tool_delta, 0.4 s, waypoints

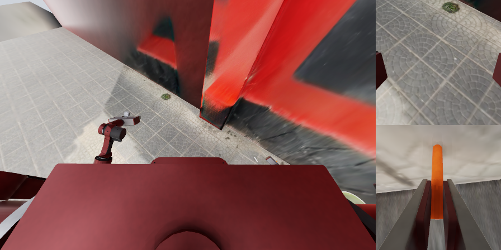R 803 1025 228, 58 72 38, -54 0 84, 9. L -421 638 474, -1 67 74, 100 0 2, 92. Base. Camera 1086, -1 84 53, 100 1 0

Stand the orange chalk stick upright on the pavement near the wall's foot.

R501500501500501500529 L500500500500500500500 B500500500
